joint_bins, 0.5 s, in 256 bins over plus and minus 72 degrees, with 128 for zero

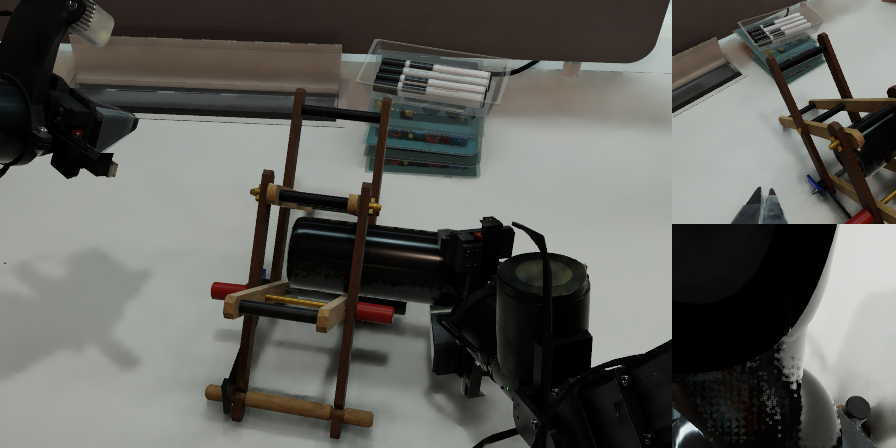R joints 20 114 50 48 0 97, 486 -106 81, 88 36 -32, -34 2 -94, 68. L joints -9 93 76 -13 24 15, 471 164 243, 71 -52 -47, -59 -81 0, 0. Camera -28 -56 625, 72 7 -69, 10 -100 0

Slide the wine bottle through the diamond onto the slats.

131 129 130 127 131 129 78 128 128 128 128 128 128 0
